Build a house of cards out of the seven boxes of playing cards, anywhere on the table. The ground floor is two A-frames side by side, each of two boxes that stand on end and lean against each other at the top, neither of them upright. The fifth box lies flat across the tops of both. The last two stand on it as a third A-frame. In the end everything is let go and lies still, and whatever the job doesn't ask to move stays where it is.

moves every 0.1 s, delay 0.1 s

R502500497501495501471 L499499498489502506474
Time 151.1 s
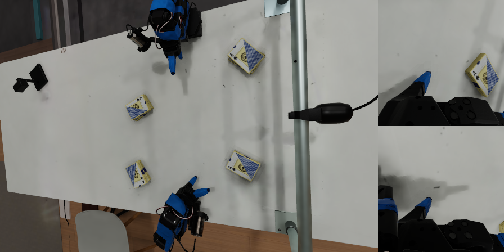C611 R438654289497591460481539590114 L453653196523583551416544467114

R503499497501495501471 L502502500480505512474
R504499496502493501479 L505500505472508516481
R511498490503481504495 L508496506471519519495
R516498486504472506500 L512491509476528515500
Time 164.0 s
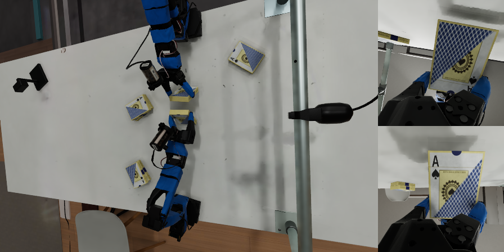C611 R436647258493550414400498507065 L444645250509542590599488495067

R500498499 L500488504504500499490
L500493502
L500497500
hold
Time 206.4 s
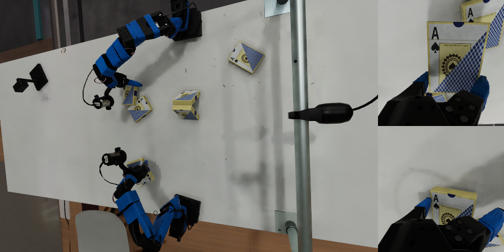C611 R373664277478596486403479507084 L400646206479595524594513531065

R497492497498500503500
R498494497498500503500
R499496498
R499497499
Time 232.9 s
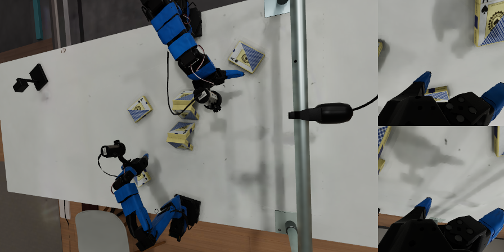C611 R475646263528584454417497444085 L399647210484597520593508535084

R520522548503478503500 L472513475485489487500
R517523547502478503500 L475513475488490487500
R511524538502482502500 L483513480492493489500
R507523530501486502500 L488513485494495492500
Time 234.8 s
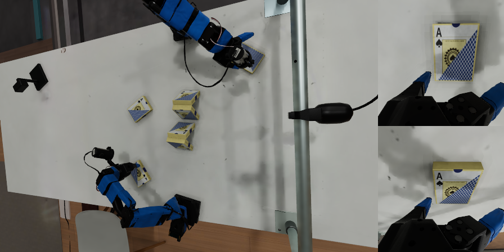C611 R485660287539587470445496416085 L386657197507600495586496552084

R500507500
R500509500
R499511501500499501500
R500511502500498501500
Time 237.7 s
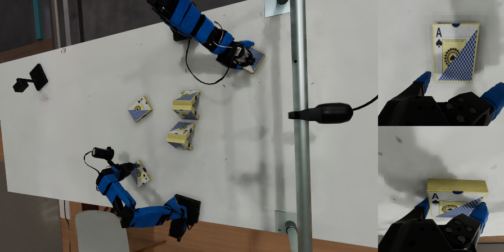C611 R486667288544584468449495414067 L386657197507600495586496552084

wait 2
R500497500500500499490
R501494500499500498490
R503486498498500496490
R506478496496500494490
R508468488494503491490
R513458479491505488490
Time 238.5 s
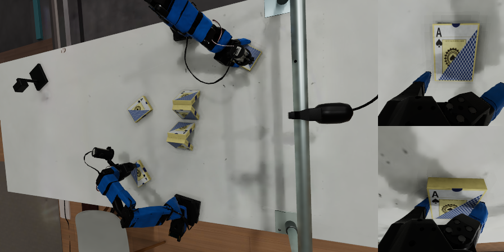C611 R482667290538589473449496414066 L386657197507600495586496552084

R512447466489510486490
R510439455488515484490
R501439449487519485490
R493442447488521487490
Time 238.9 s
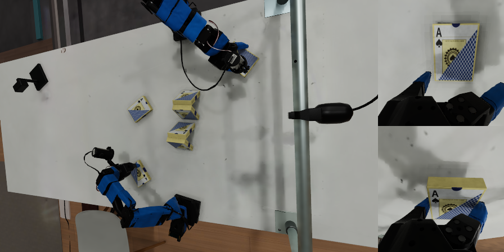C611 R480657283533589469438496421065 L386657197507600495586496552084

R485446445487522489490
R480451446487523490490
R472456449487524491490
R468457450486523492490
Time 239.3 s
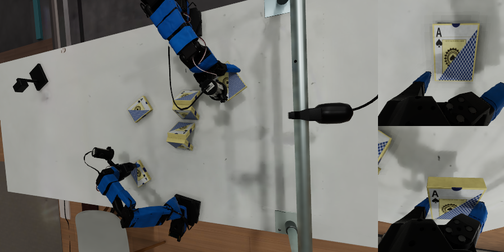C611 R472646266524588459418496442065 L386657197507600495586496552084

R461458453486524494490
R457459456485524494490
R452465461484523496490
R449471465485523497490
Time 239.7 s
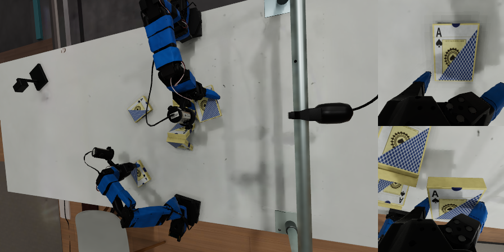C611 R456640252511587452405495470065 L386657197507600495586496552084

R451477471486521498490
R454480476485519499490
R466481482486514499490
R475479484486510500490
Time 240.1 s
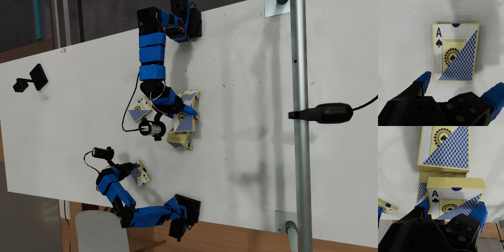C611 R439643245499588453400496495065 L386657197507600495586496552084

R487477486486506500490
R492476488486504500490
R495475488486503500490
R495474488486503500490
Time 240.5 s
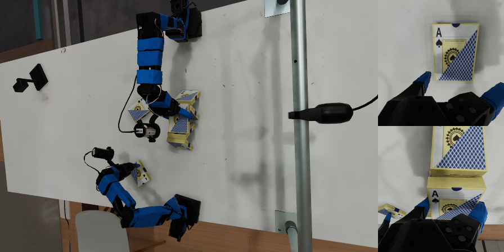C611 R435645245496589454400496500065 L386657197507600495586496552084

R495473488485503500490
R494473489485503500490
R495473489486503500490
R495474490486503500490
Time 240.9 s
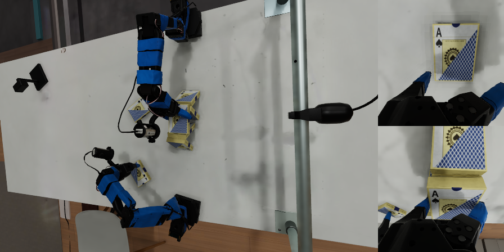C611 R435645244496588453400496500065 L386657197507600495586496552084

R495473490486503500490
R496478493489502501490
R498485495492501501490
R499492497496501500490
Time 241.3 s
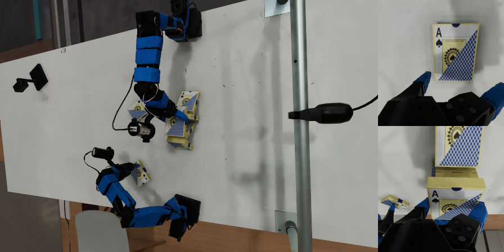C611 R434640242495584446400495502065 L386657197507600495586496552084

R499495498
R500497499
hold
hold
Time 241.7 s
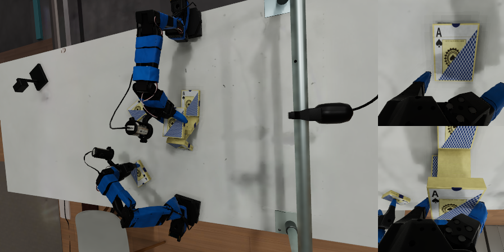C611 R434639241495583444400496503065 L386657197507600495586496552084

R500502501501499500490
R500503501502499501490
R500506501504498501490
R500508500505498501490
R500511501506498501490
R500510501505498501490
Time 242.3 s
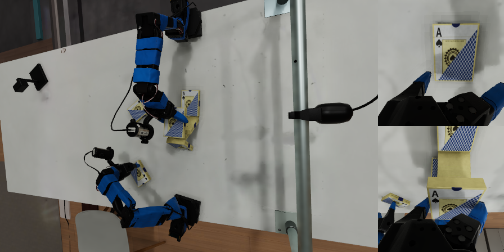C611 R434640241495585447400496503065 L386657197507600495586496552084

R500507500503499501490
R500507501503499500490
R500508501504499500490
R500508501504499501490
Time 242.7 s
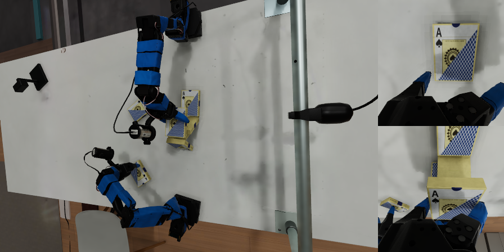C611 R434643241495586450400496502065 L386657197507600495586496552084

R500507501503498501490
R500504501
R500505501
R500504501
R500504501
R500504501
R500504502
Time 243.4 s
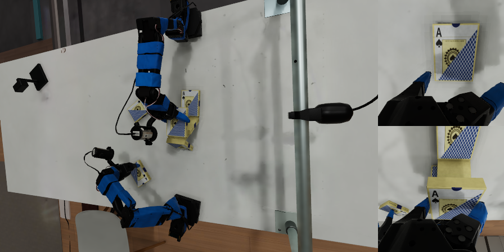C611 R434644242495588452400496502065 L386657197507600495586496552084

R500503501
R500502501
hold
hold
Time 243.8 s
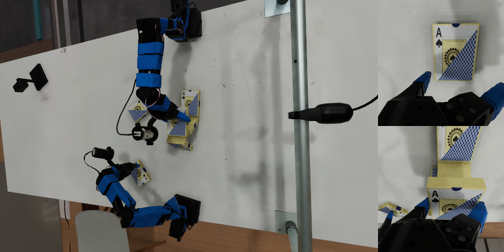C611 R434645242496588453400496501065 L386657197507600495586496552084

hold
R500497500499500500490
R500493499498500500490
R500485498494501500490
R500477497490501500490
R493474498489503501490
R486478499490506500490
R474485501493510500490
